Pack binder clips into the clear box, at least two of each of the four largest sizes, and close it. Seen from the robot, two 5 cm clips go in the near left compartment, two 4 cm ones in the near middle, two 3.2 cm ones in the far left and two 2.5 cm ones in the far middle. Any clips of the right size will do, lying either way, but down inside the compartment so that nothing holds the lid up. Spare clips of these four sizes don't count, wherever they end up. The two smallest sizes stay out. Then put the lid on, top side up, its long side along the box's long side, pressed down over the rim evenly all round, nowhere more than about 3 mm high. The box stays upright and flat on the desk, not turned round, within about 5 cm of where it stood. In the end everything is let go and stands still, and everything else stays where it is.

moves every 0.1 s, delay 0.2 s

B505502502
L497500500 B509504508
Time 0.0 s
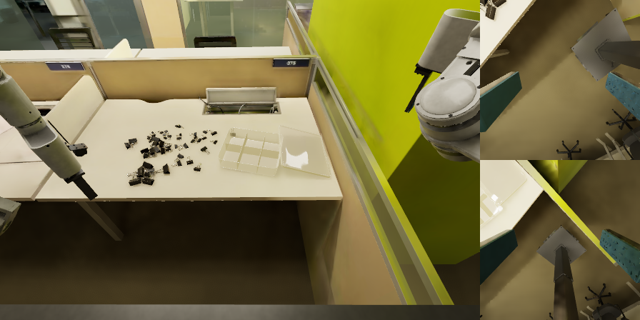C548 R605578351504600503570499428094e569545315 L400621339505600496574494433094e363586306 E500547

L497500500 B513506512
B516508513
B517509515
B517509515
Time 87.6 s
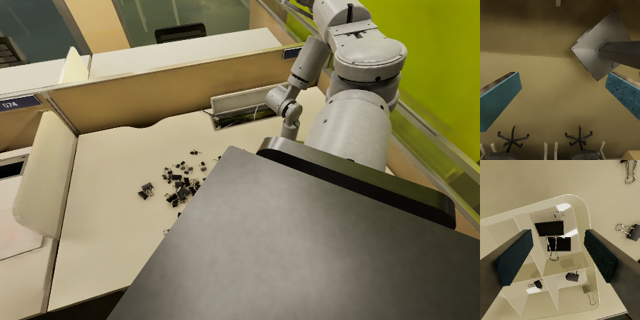C554 R535695372500600500402500520058e554554400 L359621186506600503593494536094e372586139 E437552

hold
hold
R496500505501500500500e499500500
R484504518504501501500e492503501
R468508532507504502500e483508502
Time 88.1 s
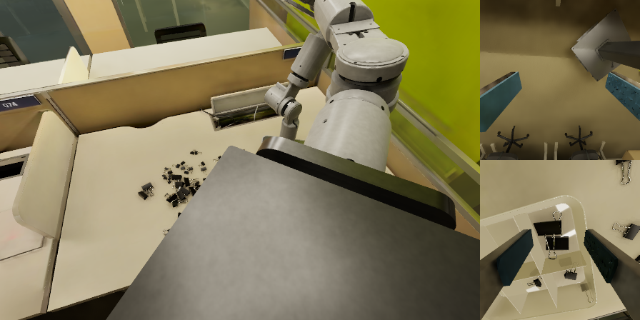C554 R535694372500600500402500520058e553554400 L359621186506600503593494536094e372586139 E437552

R451509543509507502500e476512502
R437508549510509503500e469516501
R426506548510512505500e463519499
R418504541509516506500e459523496
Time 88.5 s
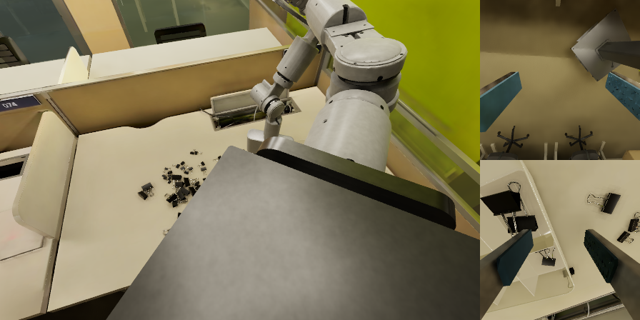C554 R518697389498599512404494528058e546558400 L359621186506600503593494536094e372586139 E437552

R414502531507518506500e457527493
R414501517504521507500e456529489
R421502502499523506500e456529485
R428503488495524506500e458529481
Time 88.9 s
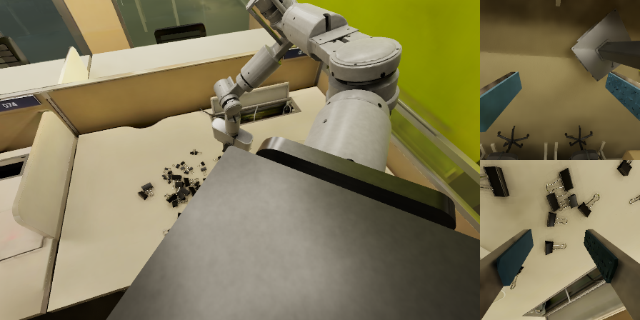C554 R482698406494596526415481550058e528568398 L359621186506600503593494536094e372586139 E437552

R438504476492525505500e461529479
R450506466490523502500e465528477
R461508459488522501500e469525476
R470508458487519500500e474521478
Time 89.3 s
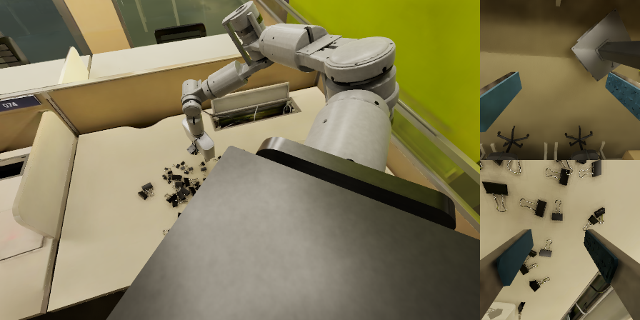C554 R452699400495598520441481579058e511580390 L359621186506600503593494536094e372586139 E437552

R479506462489515499500e480517480
R485504469491512499500e486512485
R493502481494507499500e492507491
R498500493e497502497
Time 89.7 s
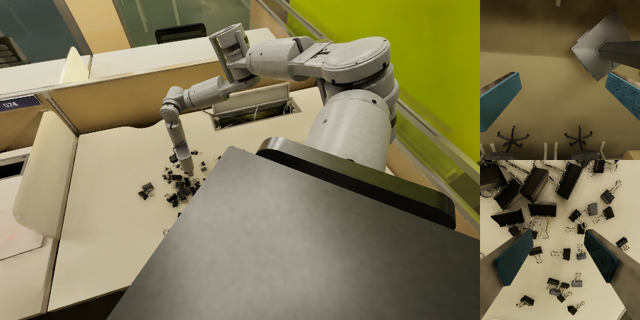C554 R440702384499600504465496593058e501588382 L359621186506600503593494536094e372586139 E437552

R499500499
hold
hold
hold
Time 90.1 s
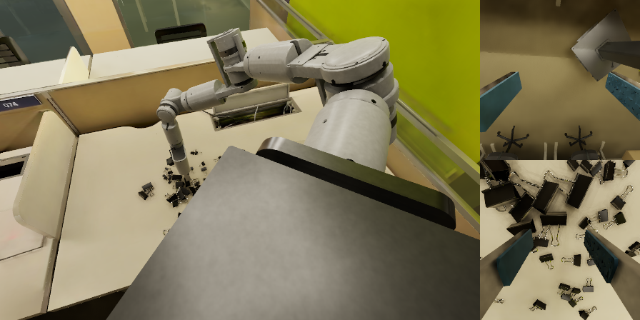C554 R439703381499600500469500595058e499590380 L359621186506600503593494536094e372586139 E437552

hold
R502500496500498500500e502499501
R507500487501493500500e506499504
R512499477501488500500e510499507
R516499473500486500500e511499508
R518499475500487500500e511498507
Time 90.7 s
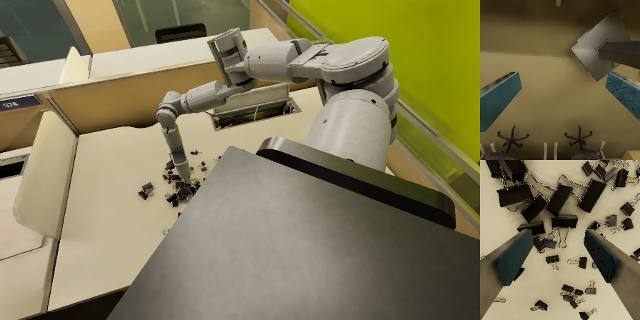C554 R440703375499600500461499592058e500590380 L359621186506600503593494536094e372586139 E437552

R513499483500491500500e507499505
R505500494500497500500e502500501
hold
hold
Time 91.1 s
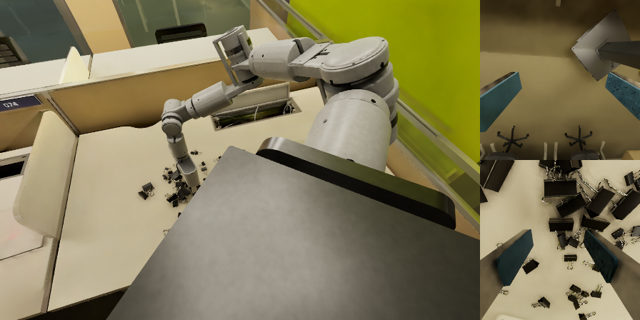C554 R446702366499600500447500585058e504589383 L359621186506600503593494536094e372586139 E437552

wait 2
R501506499
R501511499
R500513499
R500513498
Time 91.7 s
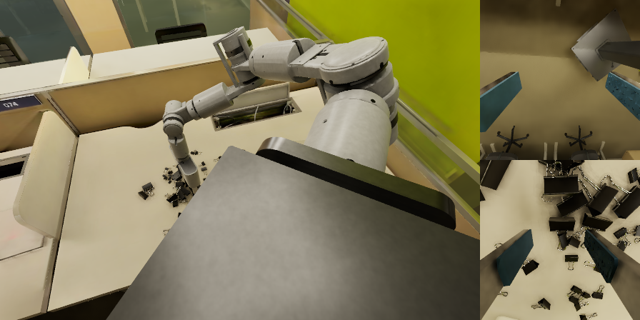C554 R447704367499600500448499585058e504590383 L359621186506600503593494536094e372586139 E437552

R501511498
R501511499
R500513500
R500514500
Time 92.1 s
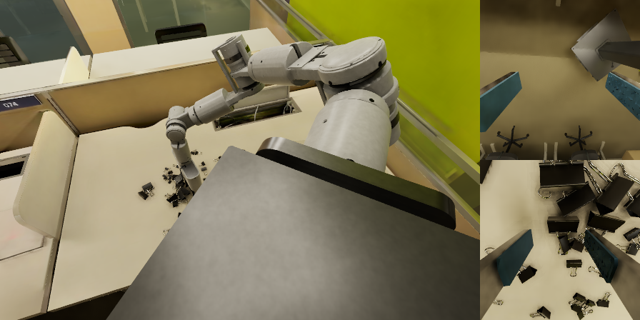C554 R447710367499600500448499586058e504593381 L359621186506600503593494536094e372586139 E437552

R500511499
R500509499
R500508500
R500504500500500500472
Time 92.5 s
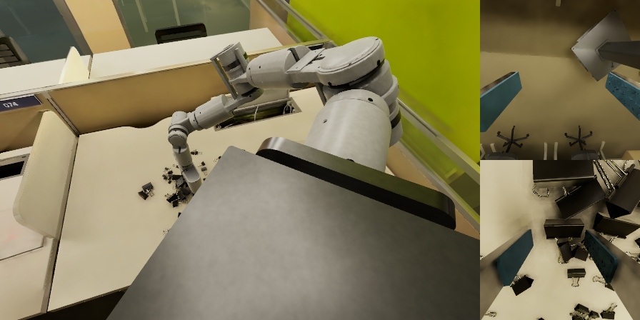C554 R447715367499600500448499586058e503596378 L359621186506600503593494536094e372586139 E437552

R500501499500499500472
R501501499500499499483
R501498500500500499491
R500498500500500500492
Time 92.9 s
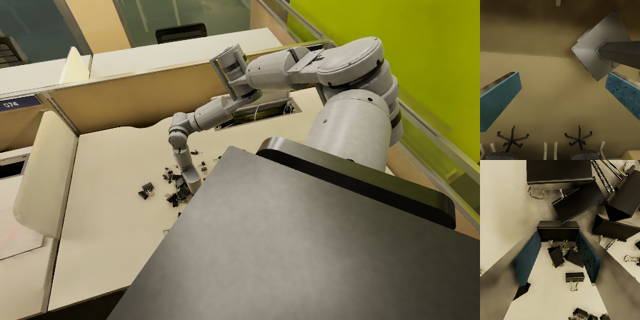C554 R446716367499600501448499585039e503597378 L359621186506600503593494536094e372586139 E437552

R500499500500500500492
R501498499
R501496498
R500494498495500507490
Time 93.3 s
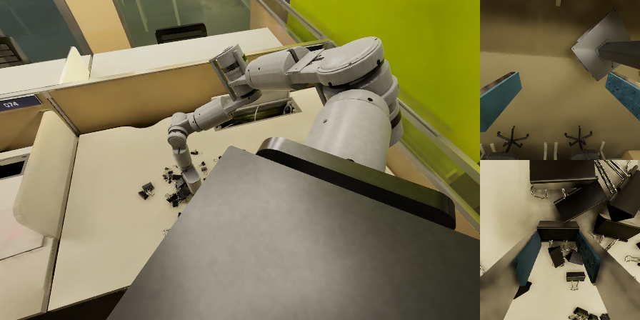C554 R447716367499600500447499585039e504597378 L359621186506600503593494536094e372586139 E437552

R499492498491500514490
R502492500491501515490
R503492498491500515490
R502491499490501516490
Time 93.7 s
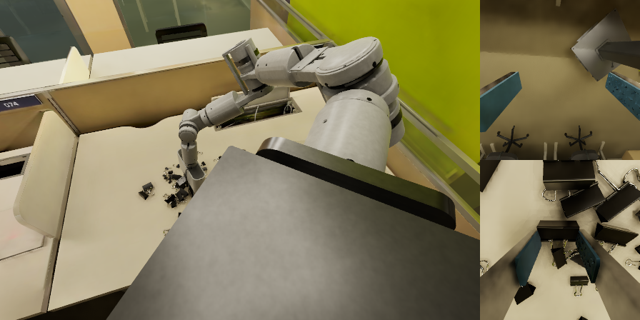C554 R446713364486599491447500585039e513596384 L359621186506600503593494536094e372586139 E437552

R502491499490501516490
R500492497495501508490
R498492494
R494489492
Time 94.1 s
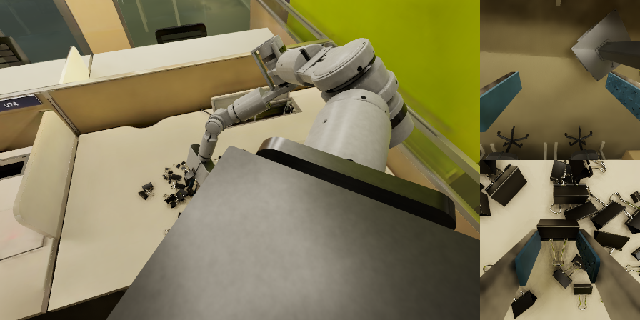C554 R448710364465591479447499585039e530597389 L359621186506600503593494536094e372586139 E437552

R496493496
R499492500
R502488501
R502486502
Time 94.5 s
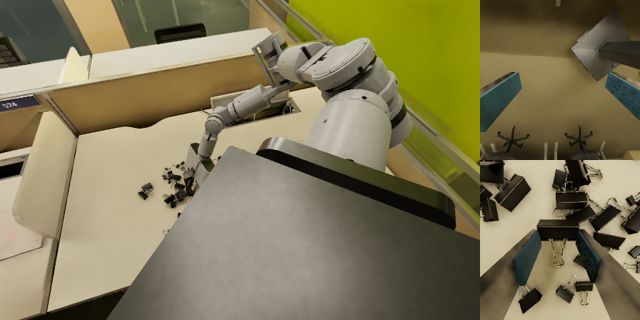C554 R446706361464591478447499585039e531595390 L359621186506600503593494536094e372586139 E437552

R502486503
R501486503
R501489503
R500495501
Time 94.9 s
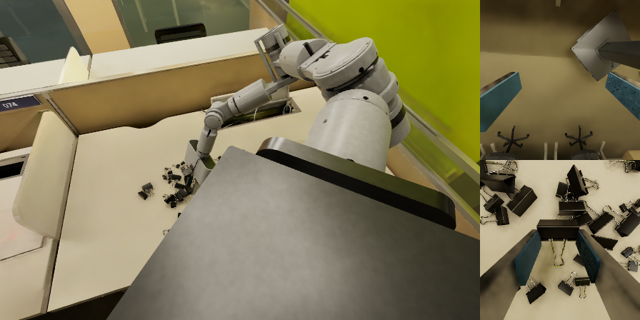C554 R446700361464591478447500585039e532592391 L359621186506600503593494536094e372586139 E437552

hold
hold
hold
R504500503501500500490e502498501
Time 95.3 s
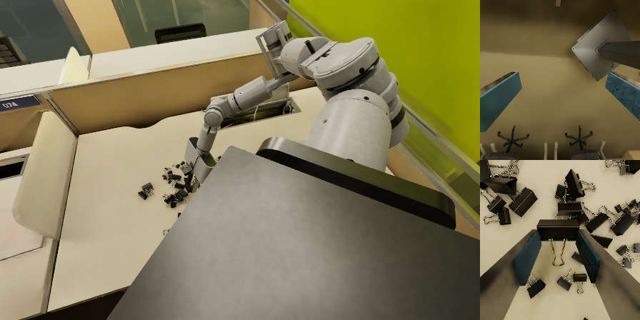C554 R446699362464591478447499585039e533590392 L359621186506600503593494536094e372586139 E437552

R514501511504497499490e505492504
R527502522508494497490e510484507
R540502532511492496490e516477510
R554502538512489496490e522471511
R566500541513488495490e528466510
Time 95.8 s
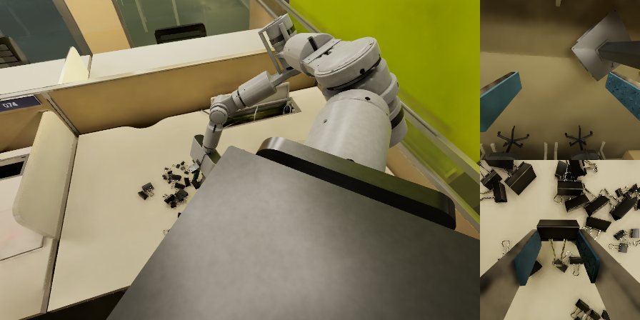C554 R455700368468593484442494581039e536585394 L359621186506600503593494536094e372586139 E437552

R576497541514488493490e532464508
R584494537512488492490e535462505
R590492530510489491490e539462501
R593490520508489491490e541465497
